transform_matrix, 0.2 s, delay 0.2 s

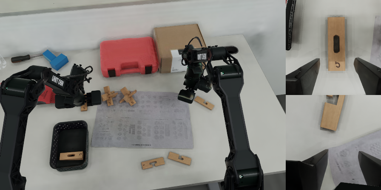R 461 -293 53, -5 -5 -100, -87 49 2, 43. L 460 190 42, 34 1 -94, 3 -100 0, 46. Camera -136 -28 949, 56 -5 -83, -9 -100 0
right matrix: -0.493 -0.869 -0.049 0.461 -0.868 0.495 -0.045 -0.293 0.064 0.020 -0.998 0.053; gripper: 0.043
left matrix: 0.941 0.028 0.338 0.460 0.026 -1.000 0.011 0.190 0.338 -0.002 -0.941 0.042; gripper: 0.046

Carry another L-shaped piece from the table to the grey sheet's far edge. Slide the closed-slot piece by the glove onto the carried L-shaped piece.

right matrix: -0.584 -0.806 -0.099 0.461 -0.800 0.592 -0.102 -0.318 0.141 0.020 -0.990 0.047
left matrix: 0.941 0.029 0.337 0.460 0.026 -1.000 0.012 0.190 0.338 -0.003 -0.941 0.042
